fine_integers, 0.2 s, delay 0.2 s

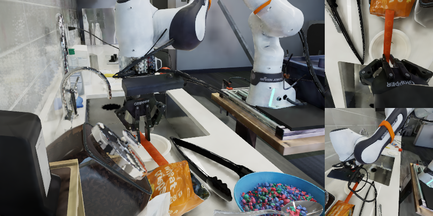R 563 328 243, -4 4 -100, 98 20 -3, 23. Camera 639 931 553, -20 -92 -35, -98 21 0
56304,32823,24343,-19533,-23830,-74,2252

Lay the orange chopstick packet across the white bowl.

57400,32947,24344,-20054,-24107,-11,0
